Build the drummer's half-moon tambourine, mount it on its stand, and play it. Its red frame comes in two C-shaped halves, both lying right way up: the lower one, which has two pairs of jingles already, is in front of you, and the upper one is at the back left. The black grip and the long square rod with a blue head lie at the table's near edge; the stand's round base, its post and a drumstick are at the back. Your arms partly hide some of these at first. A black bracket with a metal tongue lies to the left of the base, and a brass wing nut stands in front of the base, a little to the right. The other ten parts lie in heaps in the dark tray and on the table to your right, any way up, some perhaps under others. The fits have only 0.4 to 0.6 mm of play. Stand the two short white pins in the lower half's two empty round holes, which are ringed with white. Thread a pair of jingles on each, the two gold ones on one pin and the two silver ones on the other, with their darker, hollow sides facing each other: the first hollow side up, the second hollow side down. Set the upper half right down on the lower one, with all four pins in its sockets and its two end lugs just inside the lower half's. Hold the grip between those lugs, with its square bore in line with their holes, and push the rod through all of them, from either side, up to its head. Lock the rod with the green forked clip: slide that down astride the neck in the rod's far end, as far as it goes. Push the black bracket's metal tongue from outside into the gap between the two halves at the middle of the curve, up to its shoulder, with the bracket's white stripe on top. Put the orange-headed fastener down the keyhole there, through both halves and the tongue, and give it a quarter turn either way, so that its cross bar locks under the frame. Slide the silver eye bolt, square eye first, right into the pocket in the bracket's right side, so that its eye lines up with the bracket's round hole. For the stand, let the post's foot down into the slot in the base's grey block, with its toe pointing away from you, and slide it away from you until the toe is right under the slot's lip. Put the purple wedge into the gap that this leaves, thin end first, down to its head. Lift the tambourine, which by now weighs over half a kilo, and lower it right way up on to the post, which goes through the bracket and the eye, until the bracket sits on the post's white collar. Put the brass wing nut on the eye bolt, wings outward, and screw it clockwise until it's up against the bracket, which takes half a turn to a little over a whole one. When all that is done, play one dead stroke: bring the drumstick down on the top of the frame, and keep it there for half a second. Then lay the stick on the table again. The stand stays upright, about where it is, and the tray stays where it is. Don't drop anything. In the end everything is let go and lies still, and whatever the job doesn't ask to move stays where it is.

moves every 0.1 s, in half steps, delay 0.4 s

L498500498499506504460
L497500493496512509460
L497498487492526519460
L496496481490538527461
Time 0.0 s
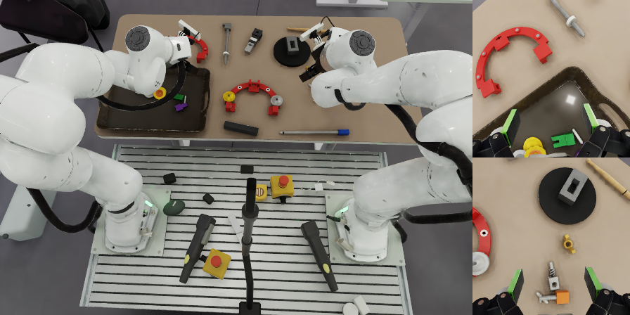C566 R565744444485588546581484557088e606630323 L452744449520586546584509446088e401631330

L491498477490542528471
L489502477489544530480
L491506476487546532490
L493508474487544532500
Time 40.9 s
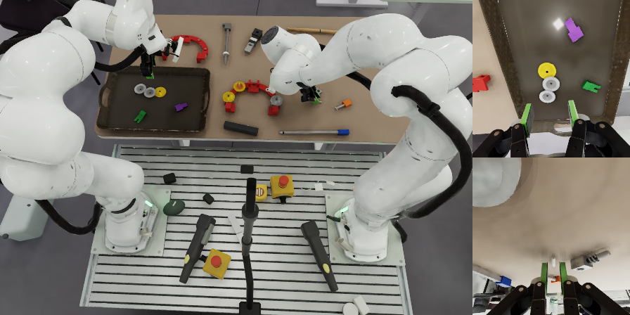C566 R573765427557582490517500599020e591638356 L425734434492600500496500400053e401632323

R502500500500500500480
R502500500500500500480
R500500500500500500483
R500500500500500500492
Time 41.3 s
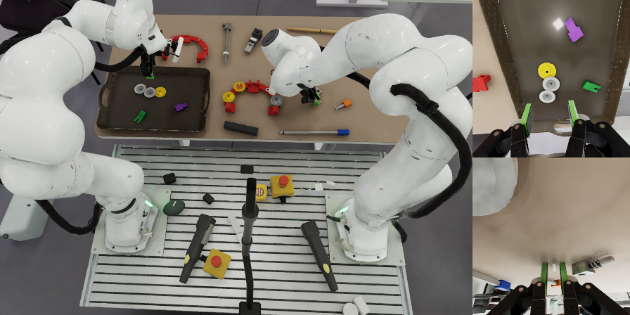C566 R573767426557582490517500599020e591638357 L425734434492600500496500400053e401632323

hold
hold
hold
hold
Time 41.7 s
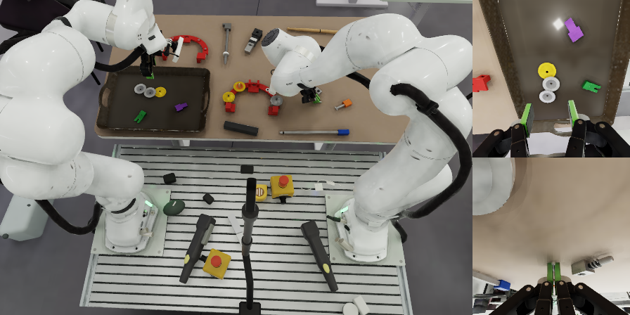C566 R573767426557582490517500598005e591638357 L425734434492600500496500400053e401632323

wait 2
R500486500
R500474500
R492456500491498504496
R484452501481496510496
R470462508467494520496
R463476510455490527496
R454488513454488533496
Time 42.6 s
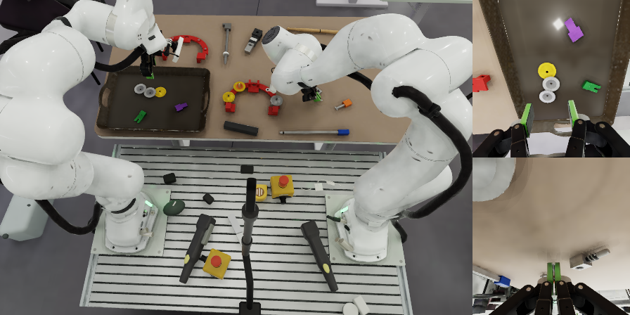C566 R573764427556582490517501599005e592638356 L425734434492600500496500400053e401632323

R450488516456488535496
R446486511461486539496
R446488515464486541496
R448494515468486544496
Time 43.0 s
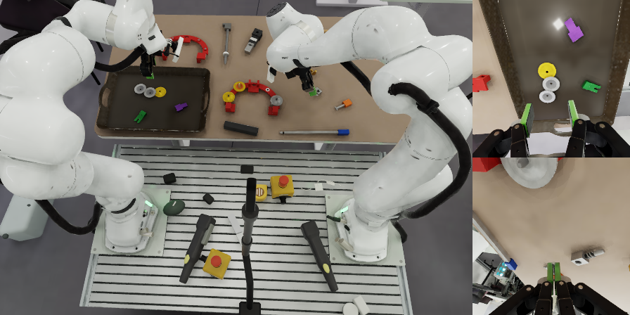C566 R567757428544586472507528596005e592639358 L425734434492600500496500400053e401632323

R448494515471486547496
R445496517475484550496
R446498515479484551496
R448502513485486552496
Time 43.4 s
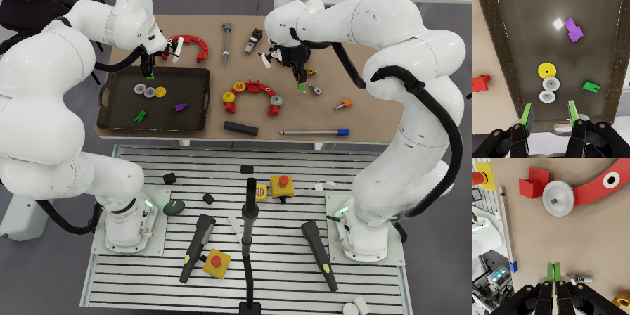C566 R556755431522585452485552584005e592645369 L425734434492600500496500400053e401632323

R450504514487488552496
R454506513493488554496
R454508515494486556496
R459510512498488555496
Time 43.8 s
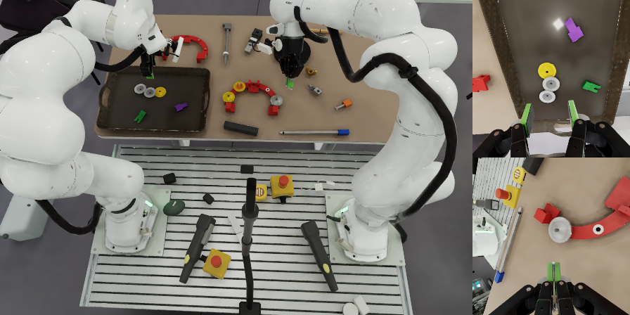C566 R544755434498579439455553571005e595651378 L425734434492600500496500400053e401632323

R460510514502490556496
R467512511504492550496
R472510506503492544496
R479506504504494529496
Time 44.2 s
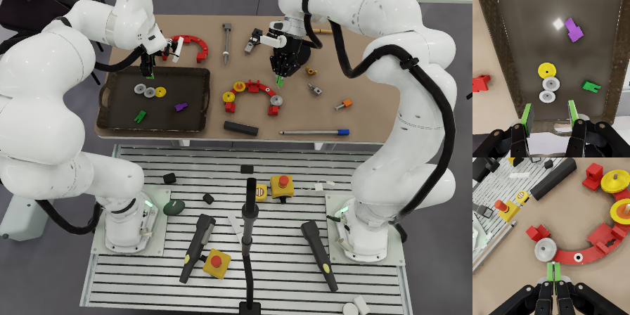C566 R535757437474570434430533563005e599657385 L425734434492600500496500400053e401632323

R485502505502498517496
R491496502500500508496
R496498499
hold
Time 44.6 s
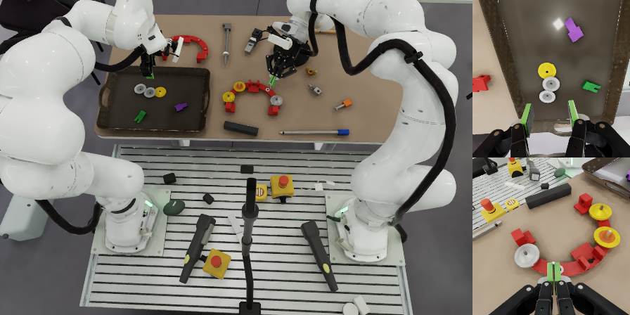C566 R529759439456560433419505558005e604661389 L425734434492600500496500400053e401632323

hold
hold
hold
hold
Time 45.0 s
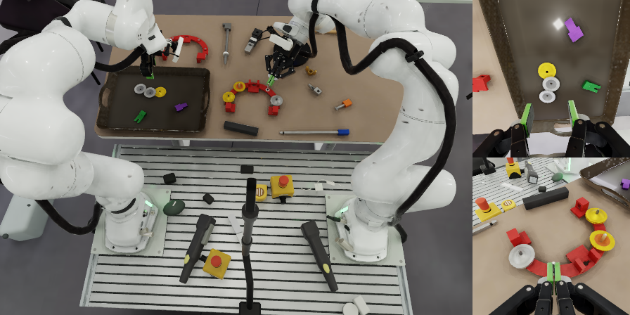C566 R527760439453558433419501558005e605663390 L425734434492600500496500400053e401632323

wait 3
R500504502
R500506502
R500510502
R500510502
R500508500
R502508500
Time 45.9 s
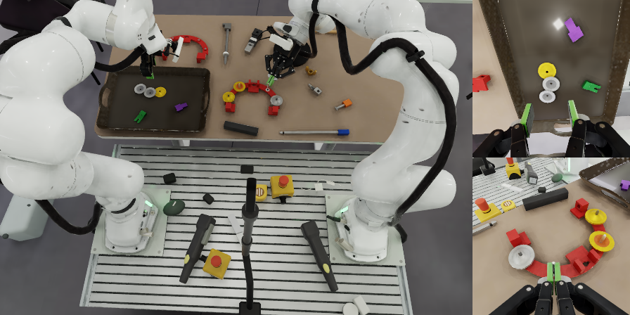C566 R527759439452557433419500558005e605663390 L425734434492600500496500400053e401632323

R502508500
R502510500
R500508500
R500506500
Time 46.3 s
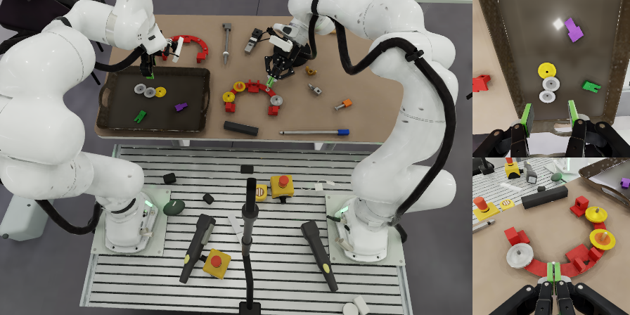C566 R527761439452557433419500558005e605664391 L425734434492600500496500400053e401632323

hold
hold
hold
hold
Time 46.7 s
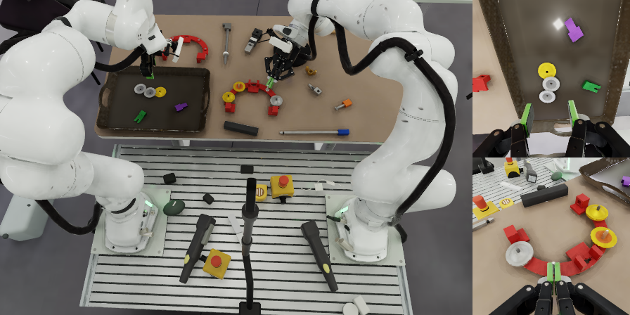C566 R527763439452557433419500558005e605664391 L425734434492600500496500400053e401632323

hold
hold
R502500500500500500514
R502500500500500498508
R500500500500500500507
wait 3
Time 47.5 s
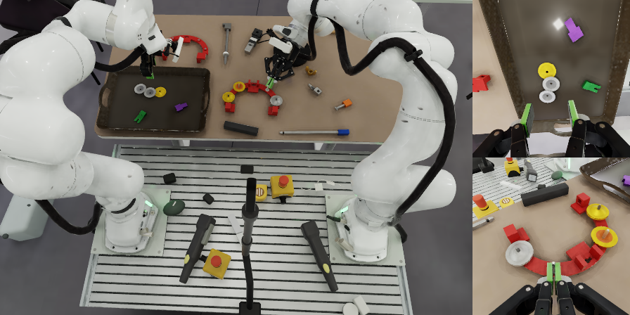C566 R527763439452557433419500558006e605664391 L425734434492600500496500400053e401632323

hold
R500486500 L499528504499516496507
R500474500 L500556510498534491507
R513450499506500493500 L499596514498534489505
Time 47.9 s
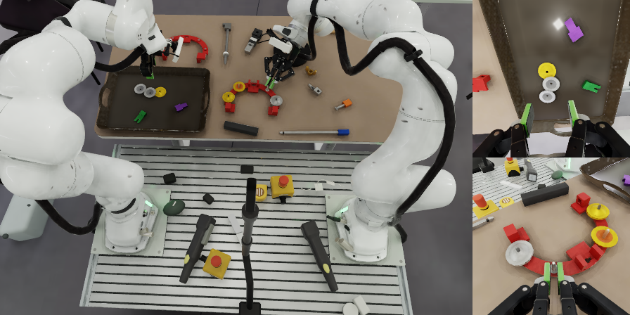C566 R527763439453557433419500558012e605664391 L425734434492600500496500400053e401632323

R524436495511498486500 L501612515500530492500
R558434486524496473500 L504594509501524494500
R582444479535494462500 L505570507501516494500
R602454475539496461500 L503526505500508498500
R604458475539498463500 L502508502
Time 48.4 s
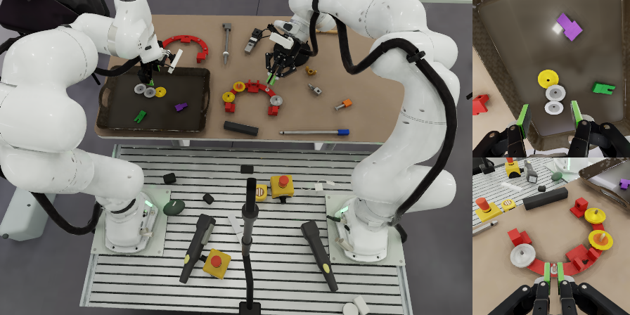C566 R528758440453559434419500558012e605662389 L424744436496600500478499403060e401631328

R611466479537498469500 L502496502
R611468477537498471500
R614474475536500475500
R614476475538500477500
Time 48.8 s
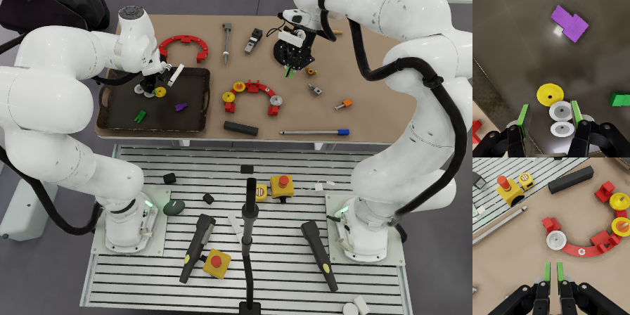C566 R546743436475584452418508556012e603642365 L424759437499600501465500406060e403631338

R615484478539498482500
R615490478540498484500
R594500479535498487500
R573504483528496492500
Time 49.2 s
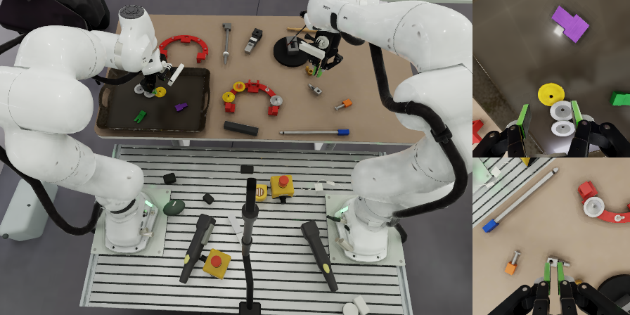C566 R570736433494597477419509558012e600632338 L424759437499600501465500406060e403631338

R532504493513498497500
R510502500
R495500505
hold
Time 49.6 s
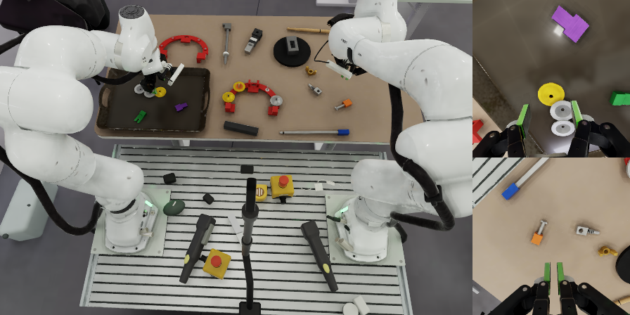C566 R592734429504600503419502559012e597631313 L424759437499600501465500406060e403631338

hold
hold
L500512500
L500522500
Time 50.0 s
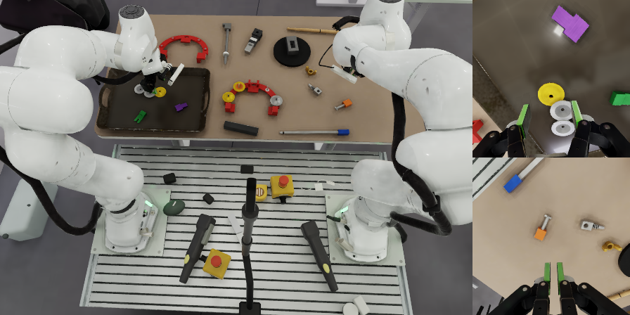C566 R594734428505600507419500558013e596632309 L424759437499600501465500406060e403631338

L500530500
L502526502
L502520502
L502516502
L500514502
